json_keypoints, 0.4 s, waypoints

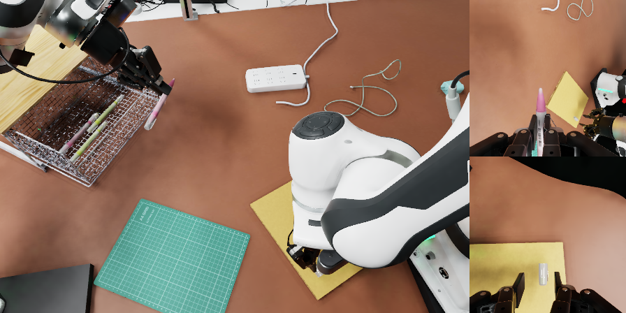R -7 -235 63, -32 -13 -94, -38 93 1, 40. L 350 48 247, -29 -64 -71, -30 -64 71, 12. Camera -133 -55 716, 53 -5 -85, -13 -99 -3
{"right": {"points": [32.4, -219.4, 175.8, 4.8, -262.5, 63.1, -17.9, -206.7, 63.5]}, "left": {"points": [385.0, 125.4, 331.6, 344.9, 38.1, 257.9, 354.4, 58.7, 235.4]}}

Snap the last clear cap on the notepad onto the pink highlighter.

{"right": {"points": [25.0, -216.2, 143.1, -2.3, -259.5, 30.5, -25.0, -204.2, 30.6]}, "left": {"points": [385.4, 125.7, 331.4, 346.9, 42.2, 253.6, 352.9, 55.1, 239.4]}}
